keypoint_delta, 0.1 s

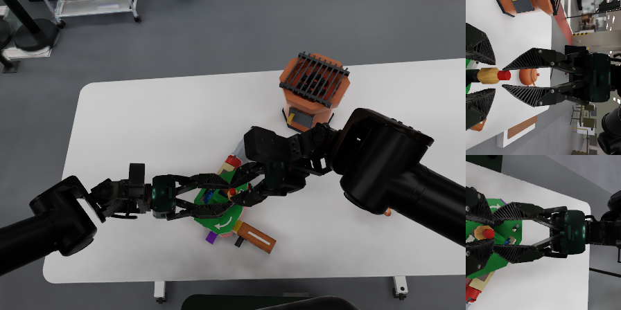R -58 695 238, -70 71 -6, -8 0 100, 19. L -72 721 238, 97 25 7, 8 0 -100, 34. Camera 854, -8 90 42, 100 9 0

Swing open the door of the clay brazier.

R504495500500499497500499506 L495498499501500496501500504
